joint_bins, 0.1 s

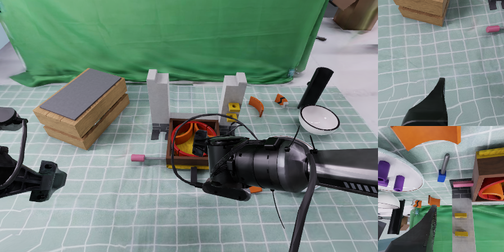R joints 53 106 -63 -63 46 -75, 339 -72 103, 68 -18 -71, 23 97 -3, 97. L joints -3 47 -39 -1 54 5, 206 278 180, 51 -6 -86, -11 -99 0, 83. Camera 12 29 517, 69 -2 -73, 1 -100 3

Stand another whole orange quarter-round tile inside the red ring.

129 121 144 121 121 137 251 128 128 128 128 128 128 213
